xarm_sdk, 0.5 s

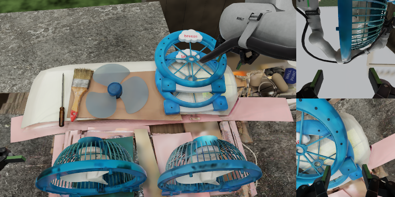R 670 -306 176, 3 7 -100, -50 -86 -8, 61. L 310 324 265, -6 -100 8, 100 -6 -2, 86. Camera 126 37 892, 51 -5 -86, -10 -99 0
right.set_servo_cartesian([669.6, -306.3, 175.8, -175.5, 0.5, -30.0])
right.set_gripper_position(607)
left.set_servo_cartesian([310.4, 324.3, 265.3, -14.3, 85.2, -107.7])
left.set_gripper_position(850)

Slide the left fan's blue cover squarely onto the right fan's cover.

right.set_servo_cartesian([693.8, -305.0, 151.7, -177.1, 0.3, -28.2])
right.set_gripper_position(613)
left.set_servo_cartesian([310.3, 324.1, 265.3, -14.1, 85.2, -107.5])
